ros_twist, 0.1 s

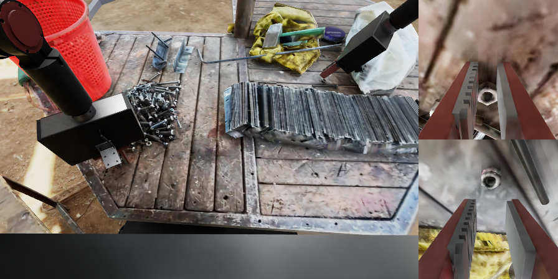R 602 -350 36, 23 31 -92, -80 59 0, 17. L 318 197 14, 0 -1 -100, -45 89 -1, 11. Base. Head 0 57. Camera 109 0 417, 55 0 -84, 0 -100 1

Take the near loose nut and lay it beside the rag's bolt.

right_twist: {linear: {x: 0.000, y: 0.000, z: 0.000}, angular: {x: 0.00, y: 0.00, z: 0.00}}
right_gripper: {position: 0.018}
left_twist: {linear: {x: -0.004, y: 0.000, z: 0.047}, angular: {x: 0.02, y: 0.02, z: -0.03}}
left_gripper: {position: 0.007}
cmd_vel: {linear: {x: 0.000, y: 0.000}, angular: {z: 0.00}}
head: {pan: 0.00, tilt: 0.00}
